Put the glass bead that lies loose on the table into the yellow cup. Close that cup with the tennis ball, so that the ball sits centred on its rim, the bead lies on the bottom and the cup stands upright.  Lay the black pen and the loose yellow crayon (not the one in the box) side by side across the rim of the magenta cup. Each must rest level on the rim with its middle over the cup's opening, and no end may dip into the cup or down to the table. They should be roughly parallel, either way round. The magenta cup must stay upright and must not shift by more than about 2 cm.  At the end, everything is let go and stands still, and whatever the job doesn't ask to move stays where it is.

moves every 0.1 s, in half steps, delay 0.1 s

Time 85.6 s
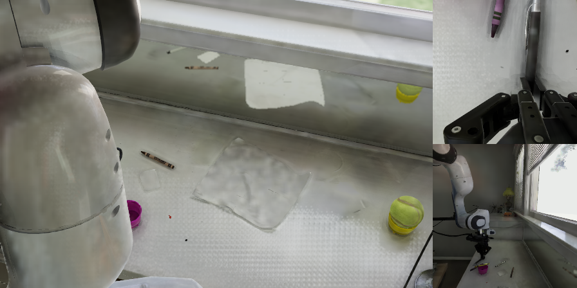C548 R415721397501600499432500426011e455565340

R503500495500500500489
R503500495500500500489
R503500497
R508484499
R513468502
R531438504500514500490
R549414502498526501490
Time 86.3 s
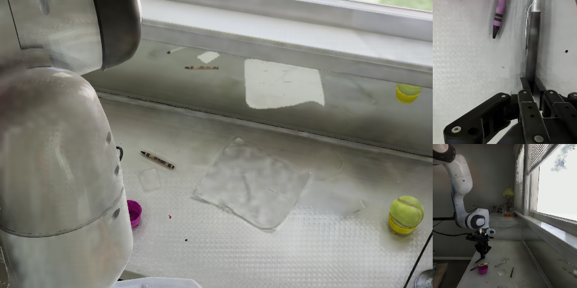C548 R416719397500600500431500428011e456564338

R589412506497544499490
R621416508497556499490
R642430508497566499490
R650442507497572499490
R637454505498566501490
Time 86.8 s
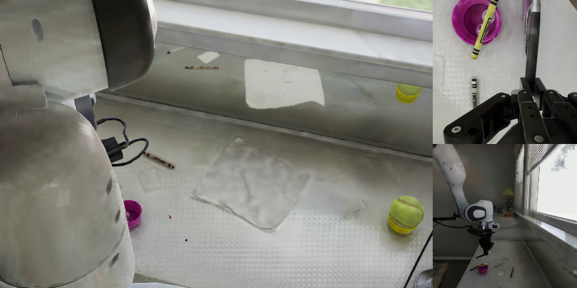C548 R434705401500600500412500453011e461557324

R620460504496560501490
R587468501496546501490
R563476500496534501490
R531486498496520501490
R511492496496510501490
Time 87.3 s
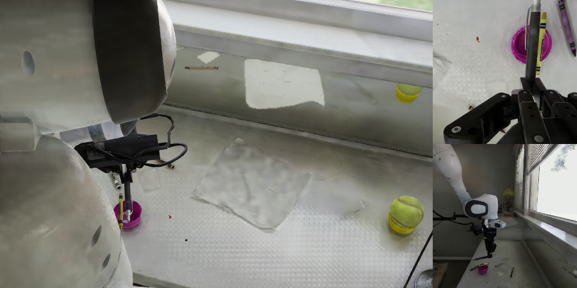C548 R455699403501600500401501483011e464555316

R501498496497506503490
R498500494
R499500496
hold
hold
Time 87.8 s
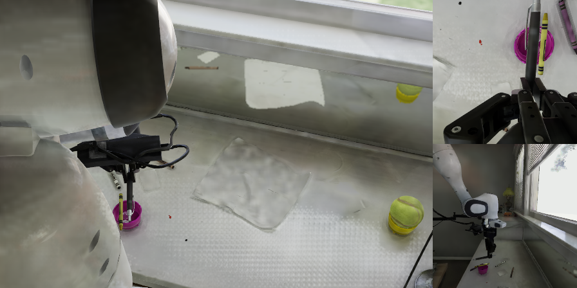C548 R455698402500600500401500487011e464555315

hold
hold
hold
hold
R499498504
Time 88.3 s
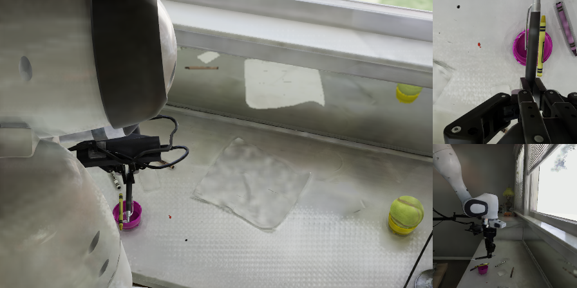C548 R455698402500600499401500488011e464555315

R499510504
R499522504
R499542504
R499560504
R500570506
R501572508
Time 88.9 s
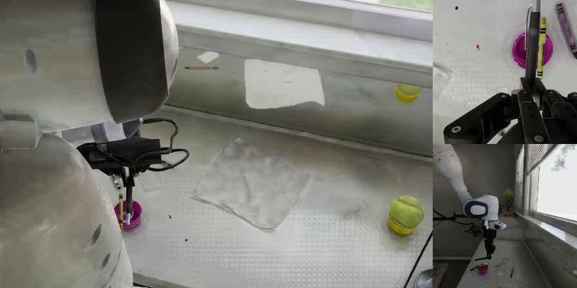C548 R455701401499600498401499488011e465555318

R501562510
R501550510
R500536513
R498528513
R498522513
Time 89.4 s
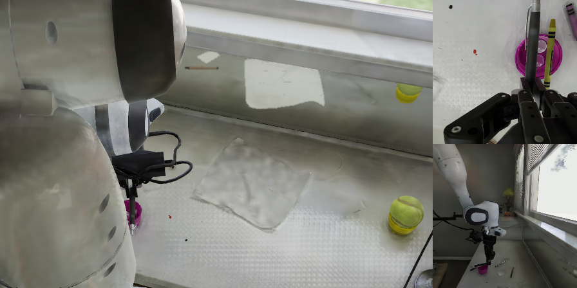C548 R456709401499600497401499486011e465557325

R498522513
R498520513
R498520513
R498518513
R498516513
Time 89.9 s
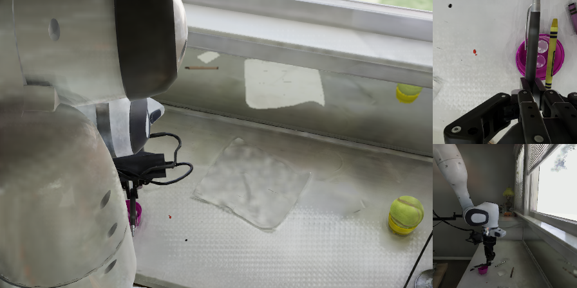C548 R456710401499600497401499486011e466558326

R498516513
R498516513
R497514509
R497512505
R499506504
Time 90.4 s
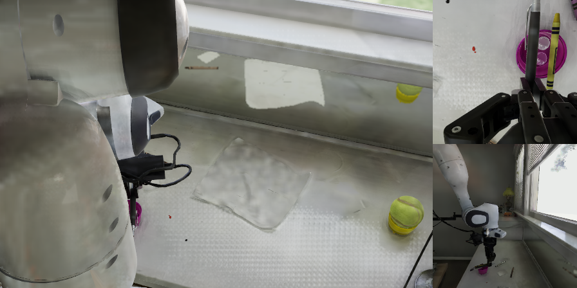C548 R455711402500600499401499487011e466558328

hold
hold
R500496500
R499496498
R499496496
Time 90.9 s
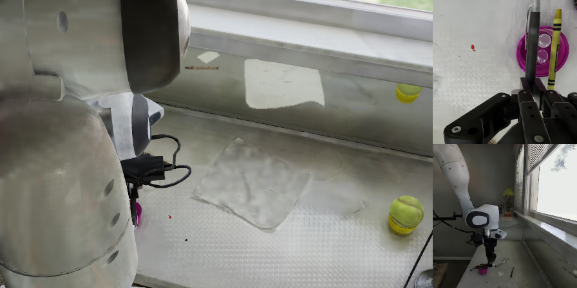C548 R455712403500600499401499487011e466559329

R499496496
R499496496
R499496496
R499496496
R499496496
R499496496499500498514
R499496496499500498507
R499496496499500498507
R499498496
R498498494
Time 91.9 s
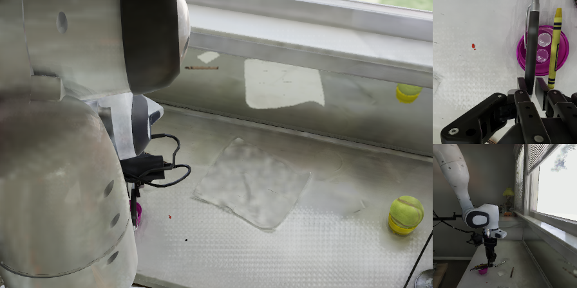C548 R455712403500600499401500487017e466559329

R500500494
R500500494
R503500495
R503500497
hold
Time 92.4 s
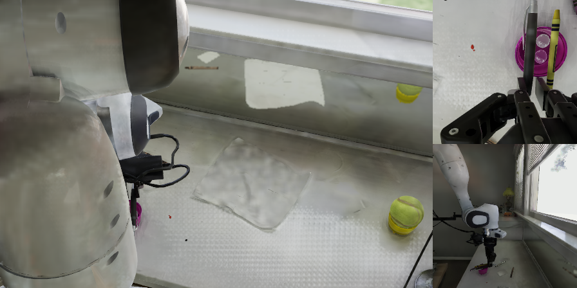C548 R455712403500600499401500487017e466559329

hold
R502484499
R502468499
R500434500
R498404501
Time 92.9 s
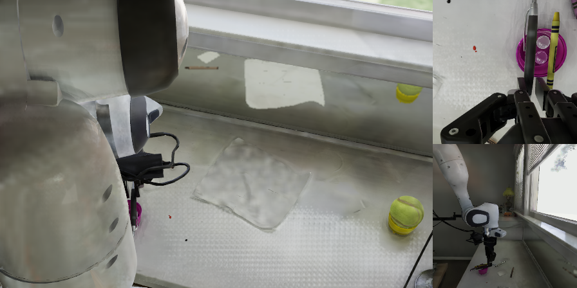C548 R456710402501600498401501487017e465558326

R494386502501498504540
R492376503501496504540
R492396503501496504540
R491418505502496506540
R491454505502494506540
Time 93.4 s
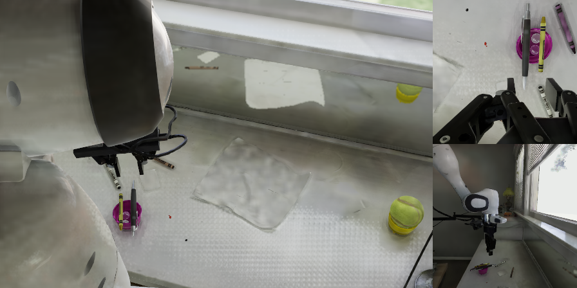C548 R457691402503600499401502489045e464554310

R489480506500494506537
R489496506498494507527
R489504506498496507518
R490504508498496507508
R490504508497496505500
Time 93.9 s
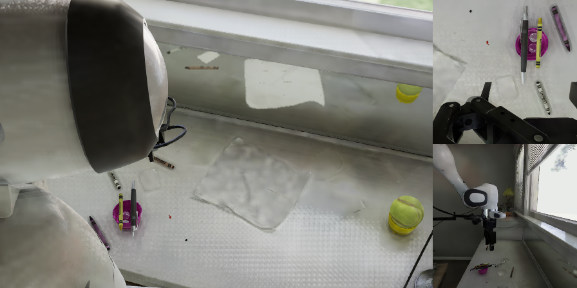C548 R456686401502600499401502489088e464553304

R492504509499496504500
R494504508
R495504510
R497504509
R498502507
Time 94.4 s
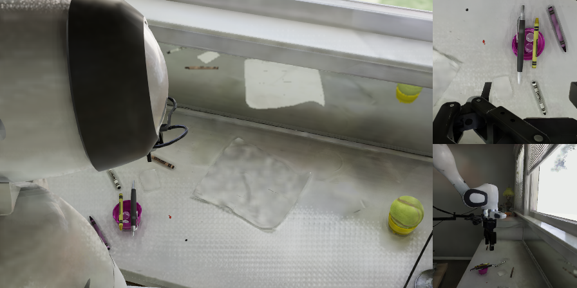C548 R455686402500600499401500487087e464553305

R499502504
hold
hold
hold
hold
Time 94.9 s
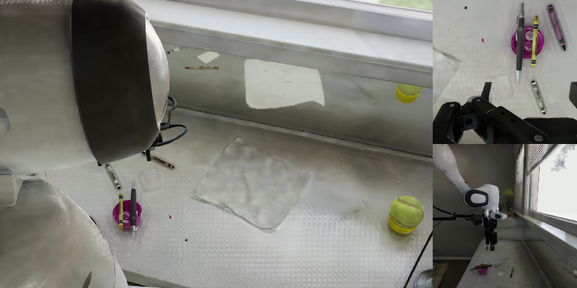C548 R455687402500600498401500487087e464553306

hold
hold
hold
hold
hold
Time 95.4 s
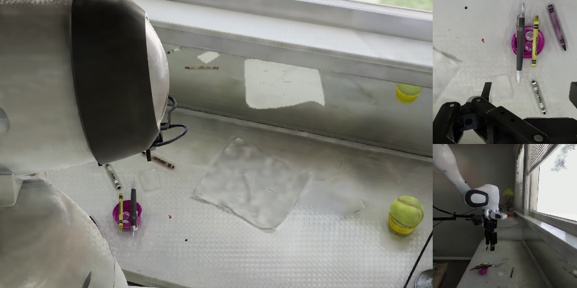C548 R455687402500600498401500487087e464553306

hold
hold
hold
hold
hold
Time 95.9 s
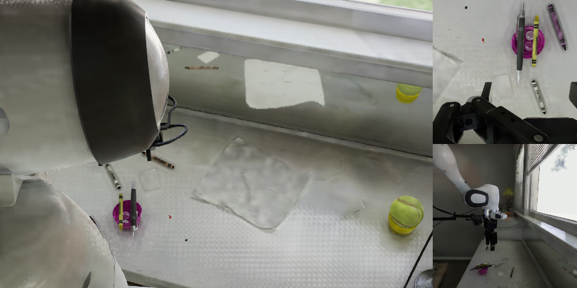C548 R455687402500600499401500487087e464553306

done
